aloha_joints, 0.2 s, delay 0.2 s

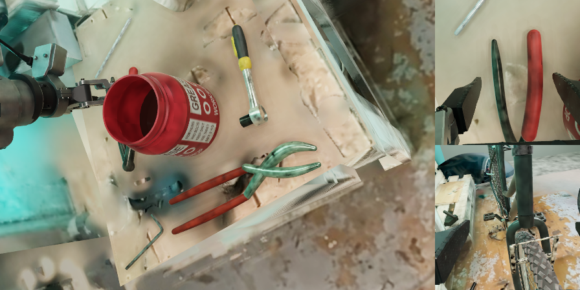R joints -100 62 72 132 41 -32 -25, 423 -333 230, 92 26 -28, 26 -97 -3, 100. L joints 131 58 -23 -54 -147 39 26, 576 532 37, 15 -4 -99, 13 -99 6, 70. Camera 457 -8 689, 5 47 -88, 1 -88 -47
[2.281, 1.006, -0.401, -0.947, -2.569, 0.672, 0.456, 0.70, -1.741, 1.084, 1.254, 2.306, 0.723, -0.553, -0.438, 1.00]

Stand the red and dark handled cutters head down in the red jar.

[2.329, 1.032, -0.376, -0.913, -2.605, 0.667, 0.480, 0.69, -1.741, 1.084, 1.254, 2.306, 0.723, -0.553, -0.438, 1.00]
